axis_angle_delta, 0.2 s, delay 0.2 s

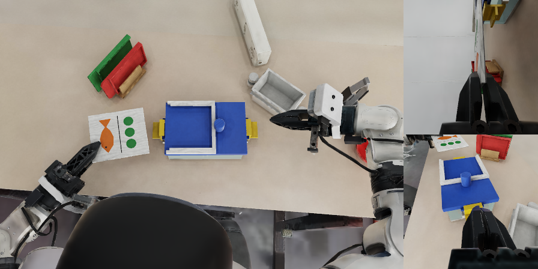R 304 -128 113, 3 89 -45, 100 -3 1, 0. L 205 196 82, 87 -49 -5, -3 4 -100, 4. Camera 76 -27 682, 30 5 -95, 17 -99 0

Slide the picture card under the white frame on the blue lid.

right position: 0.0 -0.1 -0.1; rotation: -0.38 0.33 -0.86 0.5
left position: 2.1 -1.6 0.3; rotation: -0.13 -0.18 -0.98 3.3; gripper: 0.0
